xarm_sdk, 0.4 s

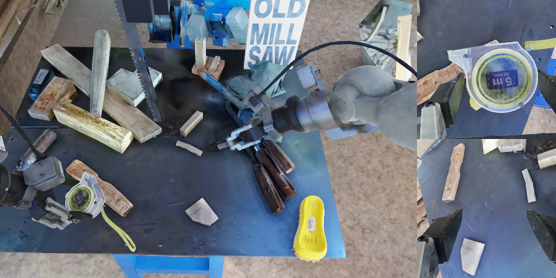R 605 74 111, 7 78 -62, 75 -45 -49, 70. L 477 332 99, 29 -45 -85, -89 -46 -6, 70. Camera 177 88 710, 59 1 -81, 1 -100 0
right.set_servo_cartesian([604.8, 74.5, 111.3, -141.7, -37.9, 32.8])
right.set_gripper_position(589)
left.set_servo_cartesian([477.2, 331.9, 98.9, -175.8, -32.1, -64.9])
left.set_gripper_position(594)

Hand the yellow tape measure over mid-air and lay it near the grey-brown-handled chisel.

right.set_servo_cartesian([627.7, 96.1, 90.3, -157.5, -37.3, 44.5])
right.set_gripper_position(446)
left.set_servo_cartesian([482.8, 383.8, 72.6, -178.4, -20.2, -61.3])
left.set_gripper_position(247)
